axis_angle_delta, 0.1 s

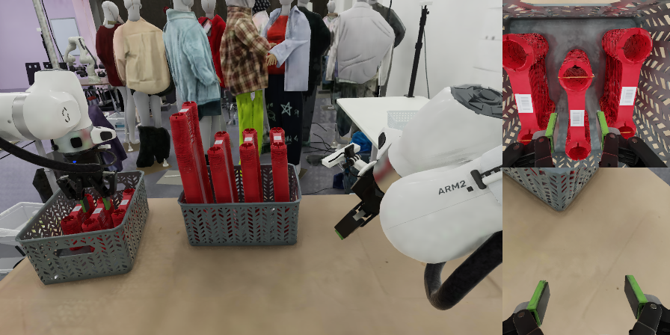R 475 -221 133, 51 20 -84, 59 -79 17, 81. L 627 404 97, -1 0 -100, 15 -99 0, 44. Camera -40 -44 507, 90 5 -42, 3 -100 -5

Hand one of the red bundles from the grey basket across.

left position: 0.1 0.0 -2.1; rotation: -0.26 -0.86 -0.45 0.2; gripper: 4.4
